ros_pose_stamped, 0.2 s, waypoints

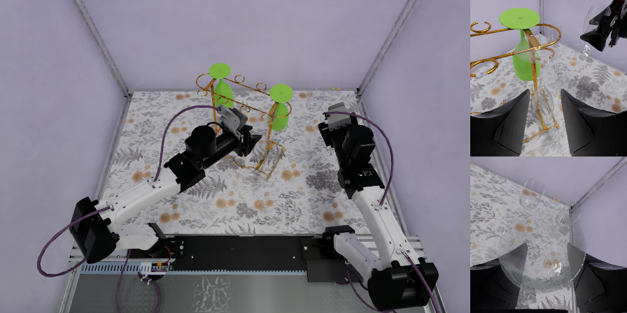R 339 -304 277, 99 -3 -17, 6 -88 48, 53. L 280 -29 316, 64 -77 -1, -77 -64 4, 40. Camera -169 19 940, 50 1 -86, 1 -100 -1
right_pose: {position: {x: 0.3391, y: -0.3044, z: 0.2774}, orientation: {x: 0.743, y: 0.182, z: 0.622, w: 0.170}}
right_gripper: {position: 0.0528}
left_pose: {position: {x: 0.2804, y: -0.0293, z: 0.3156}, orientation: {x: 0.649, y: -0.292, z: 0.629, w: 0.312}}
left_gripper: {position: 0.0405}

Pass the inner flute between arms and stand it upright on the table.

right_pose: {position: {x: 0.3642, y: -0.3296, z: 0.2903}, orientation: {x: 0.752, y: 0.108, z: 0.634, w: 0.145}}
right_gripper: {position: 0.0398}
left_pose: {position: {x: 0.2864, y: -0.0289, z: 0.3066}, orientation: {x: 0.648, y: -0.295, z: 0.639, w: 0.291}}
left_gripper: {position: 0.0402}
